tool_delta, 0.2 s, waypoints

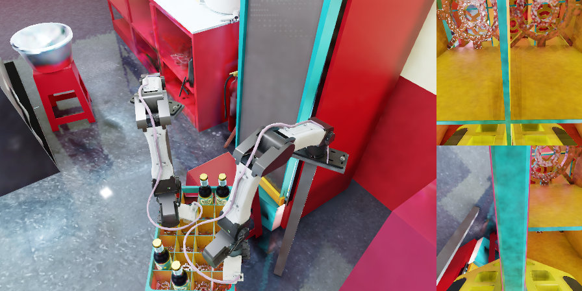R 49 1039 490, 3 100 5, -100 3 3, 8. L -176 1056 639, -6 100 3, -3 2 -100, 2. Camera 817, 0 72 70, 100 0 0

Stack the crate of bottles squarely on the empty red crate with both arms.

R522512508497505498492 L491521503499498495498
